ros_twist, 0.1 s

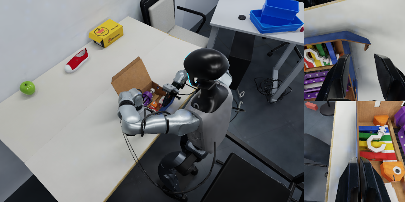R 198 -13 64, -2 84 -55, 100 -1 -4, 3. L 224 152 96, -11 3 -99, 15 99 1, 33. Camera -145 516 958, 37 -46 -81, -78 -63 0

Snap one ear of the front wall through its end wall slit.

right_twist: {linear: {x: 0.000, y: 0.000, z: 0.000}, angular: {x: 0.00, y: 0.00, z: 0.00}}
right_gripper: {position: 0.000}
left_twist: {linear: {x: -0.008, y: -0.011, z: -0.002}, angular: {x: -0.01, y: -0.10, z: 0.67}}
left_gripper: {position: 0.040}
